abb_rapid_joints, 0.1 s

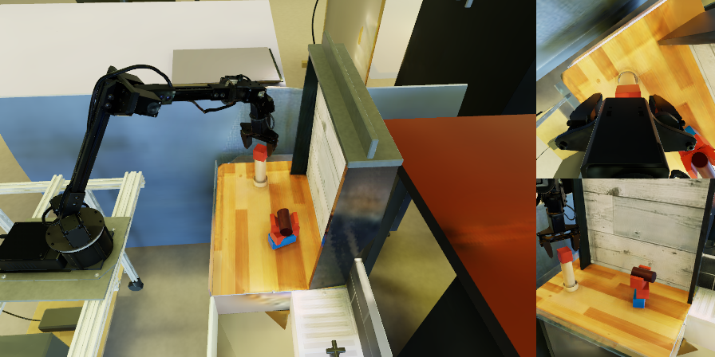R joints 36 34 -16 4 67 -26, 343 256 124, 3 7 -100, 87 -49 -1, 56. Camera 343 -379 666, 2 70 -72, 100 -3 1
MoveAbsJ [36.0,33.9,-16.2,3.5,66.7,-25.8], vmax, fine, tool0;
g_MoveTo 56.0;

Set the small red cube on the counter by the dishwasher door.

MoveAbsJ [36.0,36.0,-17.6,2.4,68.3,-28.9], vmax, fine, tool0;
